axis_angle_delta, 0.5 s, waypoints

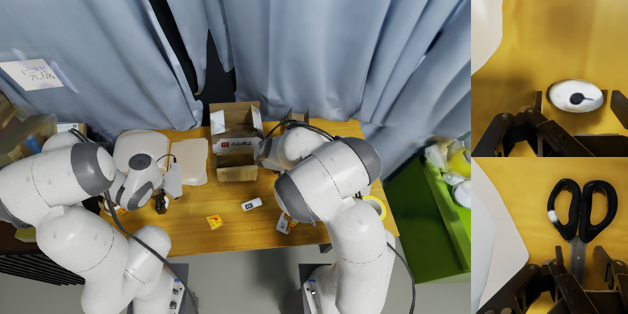R 454 -178 19, 0 0 -100, -21 98 0, 39. L 318 332 13, 0 0 -100, -99 -16 0, 74. Camera -120 28 1127, 51 0 -86, 1 -100 0

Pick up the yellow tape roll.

right position: -0.1 0.2 6.5; rotation: -0.05 0.02 1.00 8.4; gripper: 2.0
left position: 0.2 0.9 5.6; rotation: -0.88 0.42 0.25 0.3; gripper: 3.8
